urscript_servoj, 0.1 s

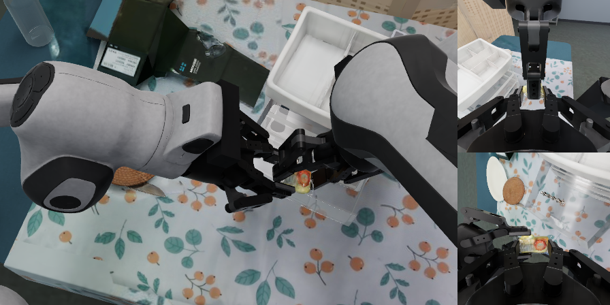R joints 29 -15 -8 -142 34 124 -62, 381 -5 274, -15 47 -87, 27 -82 -50, 49. L joints 98 75 -95 -163 69 155 -30, 375 21 274, 26 -75 -61, -95 -32 0, 34. Camera 111 6 862, 42 14 -90, 31 -95 0
servoj([0.5072, -0.2586, -0.1431, -2.4792, 0.5922, 2.1610, -1.0883]) # right
rq_move(109) # right
servoj([1.7118, 1.3012, -1.6544, -2.8509, 1.2100, 2.7103, -0.5319]) # left
rq_move(152) # left

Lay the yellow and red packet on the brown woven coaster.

servoj([0.5078, -0.2584, -0.1404, -2.4761, 0.5921, 2.1553, -1.0867]) # right
rq_move(229) # right
servoj([1.6877, 1.2940, -1.6614, -2.8384, 1.2018, 2.7027, -0.5425]) # left
rq_move(254) # left
